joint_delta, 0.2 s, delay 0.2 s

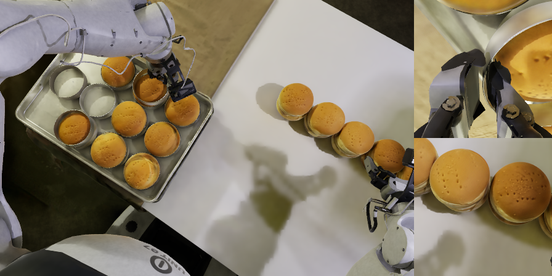R joints -67 -69 101 -96 -63 -22 62, 563 -348 173, 79 20 -58, 26 -97 2, 120. L joints -23 -62 59 -71 67 -47 15, 475 285 88, -4 -7 -100, -87 50 0, 2. Camera 238 -7 904, 18 11 -98, 54 -84 0

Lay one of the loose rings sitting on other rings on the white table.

L426487553466473496527498
